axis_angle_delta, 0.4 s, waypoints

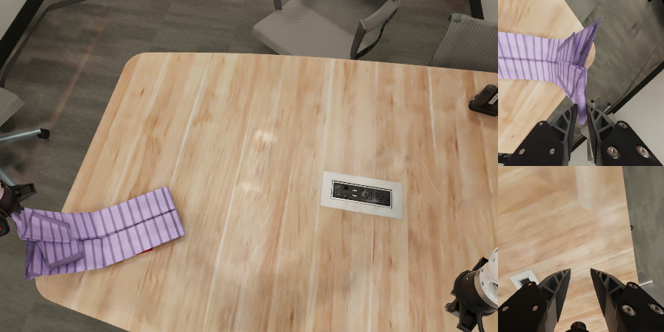R 293 -439 236, 0 0 -100, -94 34 0, 33. L 267 532 265, 5 23 -97, -66 74 14, 12. Camera 90 -53 1054, 45 10 -89, 21 -98 0

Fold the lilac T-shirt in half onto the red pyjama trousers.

right position: 0.0 0.0 0.0; gripper: 3.4
left position: -0.8 1.2 -0.2; rotation: 0.02 -0.05 1.00 0.5; gripper: 0.0
